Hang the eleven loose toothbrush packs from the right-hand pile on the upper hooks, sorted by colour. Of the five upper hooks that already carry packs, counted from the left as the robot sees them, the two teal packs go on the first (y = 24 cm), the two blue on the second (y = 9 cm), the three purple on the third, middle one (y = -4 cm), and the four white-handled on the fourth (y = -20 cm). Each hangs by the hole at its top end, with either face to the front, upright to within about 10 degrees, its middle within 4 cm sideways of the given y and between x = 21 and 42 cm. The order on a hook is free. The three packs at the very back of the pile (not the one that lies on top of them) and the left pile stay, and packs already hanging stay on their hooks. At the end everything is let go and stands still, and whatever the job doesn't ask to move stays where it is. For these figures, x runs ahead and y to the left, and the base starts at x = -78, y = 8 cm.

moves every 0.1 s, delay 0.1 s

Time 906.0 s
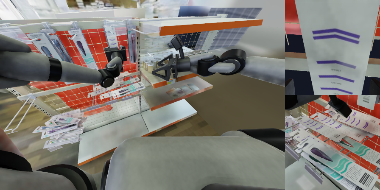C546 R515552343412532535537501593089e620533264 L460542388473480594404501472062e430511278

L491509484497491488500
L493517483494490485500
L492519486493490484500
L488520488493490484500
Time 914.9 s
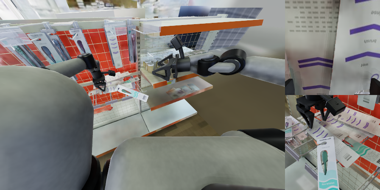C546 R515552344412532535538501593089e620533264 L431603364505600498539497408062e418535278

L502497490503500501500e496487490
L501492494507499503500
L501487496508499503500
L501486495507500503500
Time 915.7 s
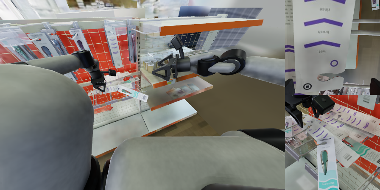C546 R515552344412532535538501593089e620533264 L434595356501600507538506408062e415527270

hold
hold
hold
hold
hold
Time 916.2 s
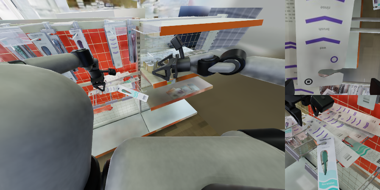C546 R515552344412532535538501593089e620533264 L434594356501600508538507408062e415526269

hold
L513499500502506502508
L526497501504512504508
L536494502504517504505
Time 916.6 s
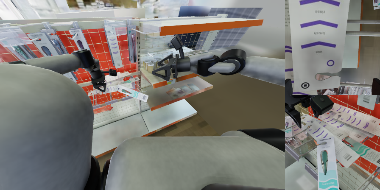C546 R515552344412532535538501593089e620533264 L437595355500600508534508406067e415526269

L537489505505517504500
L524493503503511502500
L524495501503512501500
L528495501503515502500
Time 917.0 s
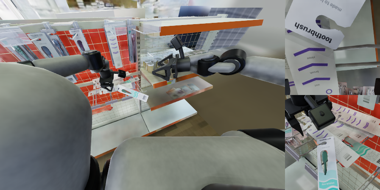C546 R515552344412532535538501593089e620533264 L449593356497599514516514402070e416526271

L535496501503518502500
L535497503503518502500
L535501500502518502500
L534504498502518502500
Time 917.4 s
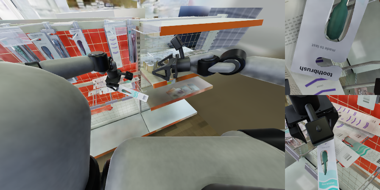C546 R515552344412532535538501593089e620533264 L460592357498598519494519402070e417526272

L523502498501512502500
L518503498501509501500
L518503498501509501500
L520505497501509501500
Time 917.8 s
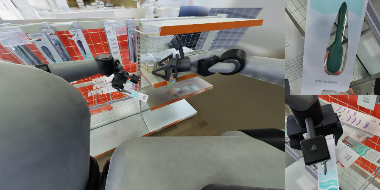C546 R515552344412532535538501593089e620533264 L469594356499598520479520404070e418528274

L517503498501507501500
L512504499501506501500
L510504499501505501500
L509505499500504501500
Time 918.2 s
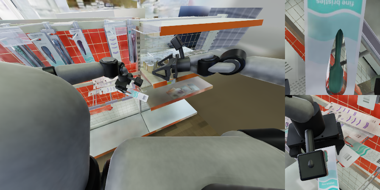C546 R515552344412532535538501593089e620533264 L474596355499598521472520406070e419529276

L508505500500504500500
L508505500500504500500
L507506499500504501500
L506504500501503500500
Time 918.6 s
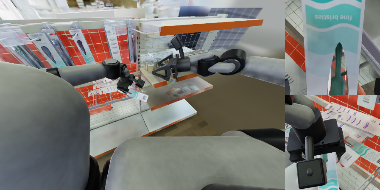C546 R515552344412532535538501593089e620533264 L477597355500598521468520407070e419530277

L503502500
hold
hold
hold
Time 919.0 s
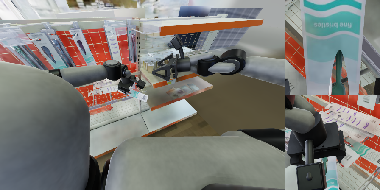C546 R515552344412532535538501593089e620533264 L477598355500598522467521408070e420531278

hold
L501506501
L500511502499500501500
L500511501
L500510500
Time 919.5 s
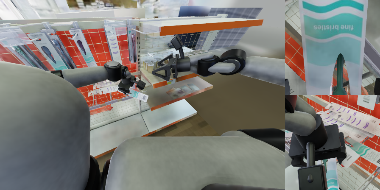C546 R515552344412532535538501593089e620533264 L478600355500598522466521408070e420532278

L500508501
L500510501
L500507501
L501507501
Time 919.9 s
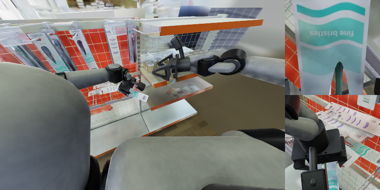C546 R515552344412532535538501593089e620533264 L477603355500598521467520408070e420534279

L500507502
L500507501
L500507501
L500506501
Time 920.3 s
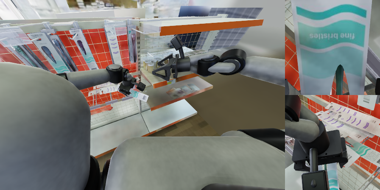C546 R515552344412532535538501593089e620533264 L478603356500598521466520408071e420534279

L499506500
L499507500
L499507500
L499507500
L499506500
L499507500
L499507500
L499507500
L499507500
L499506500
L500499500
L501491499
L501487498
L500486498
L499486498
L498486498
L499490498
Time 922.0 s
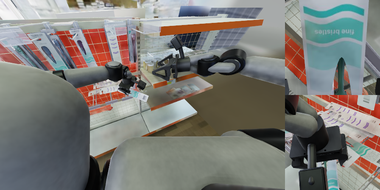C546 R515552344412532535538501593089e620533264 L478599355500598521466520408072e420532279

L499495499
L499499499
L499499499
L499499499
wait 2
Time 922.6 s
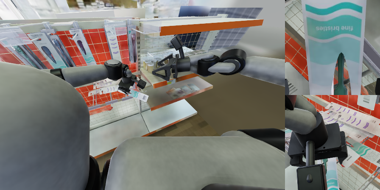C546 R515552344412532535538501593089e620533264 L478598355500598521465520408072e420531278

hold
hold
hold
hold
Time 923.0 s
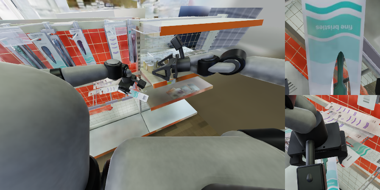C546 R515552344412532535538501593089e620533264 L478597355500598521466520408072e420531278

hold
L498506501
L496511501
L496514502500499499500
L496512501
L498511502
L499510503
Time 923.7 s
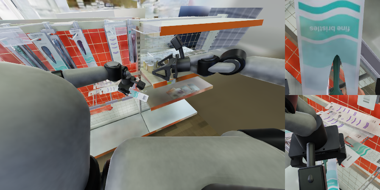C546 R515552344412532535538501593089e620533264 L477600355500598520467519407072e420532278

L499511503
L501509502
L502509502
L502511502
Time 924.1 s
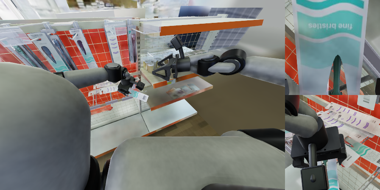C546 R515552344412532535538501593089e620533264 L476602355500598521468519407072e420533278

L501510501
L502507500
L502505500
L502505500
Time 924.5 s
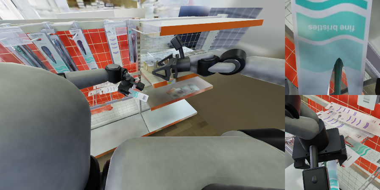C546 R515552344412532535538501593089e620533264 L476603356500598521469520407072e420534278

L502505500
L502505500
L502505500
L502505500
L502505500
L502505500
L502506500
L502505500
L502505500
L501498499
L499490498
L499487498
L500486499
L501489498
L501491496
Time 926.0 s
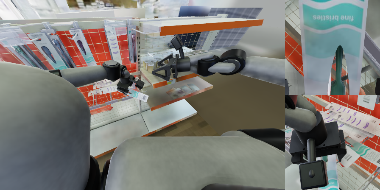C546 R515552344412532535538501593089e620533264 L476599355500598521468520407072e419531277

L501494498
hold
hold
hold
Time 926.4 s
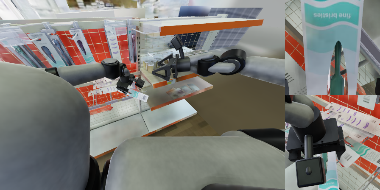C546 R515552344412532535538501593089e620533264 L476596355500598521468520408072e419530276

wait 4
L494506503500501500500
L488510505501502500500
L486509506
L491510505
L497509506
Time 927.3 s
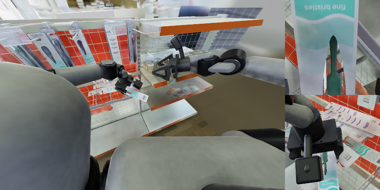C546 R515552344412532535538501593089e620533264 L473599355500598521465519408072e418531276

L499507504
L500507504
L500507504
L500509505
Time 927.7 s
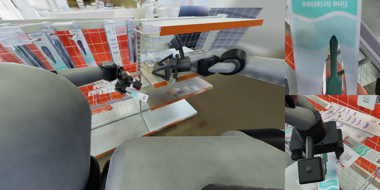C546 R515552344412532535538501593089e620533264 L473601356500598521466520408072e418532276

L500507504
L500508503
L500509503
L500508502
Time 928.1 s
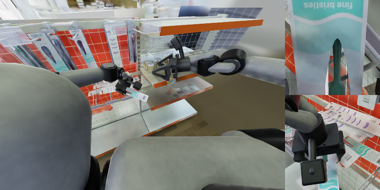C546 R515552344412532535538501593089e620533264 L472603357500598521466520408072e419533277

L500505501
L500503502
L500503502
L499503502
L499503502
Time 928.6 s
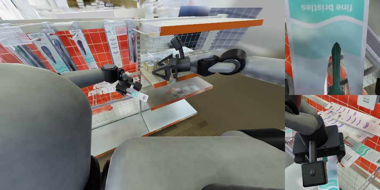C546 R515552344412532535538501593089e620533264 L473604357500598521466520408072e419534277

L500502501
hold
hold
hold
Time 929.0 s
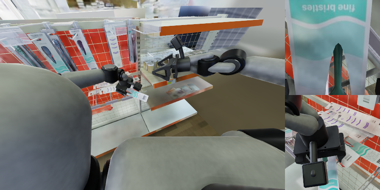C546 R515552344412532535538501593089e620533264 L473604357500598522466521408072e419534277

hold
L500501500500500500495
L500501500500500500495
L500501500500500500490
L500500500500500500490
L500501500500500500490
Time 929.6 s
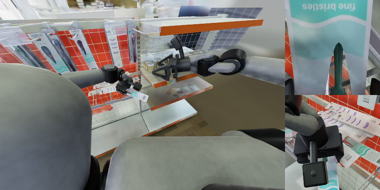C546 R515552344412532535538501593089e620533264 L473604357500598522466521408060e419534277

L500501500500500500492
L500501500500500500495
hold
hold
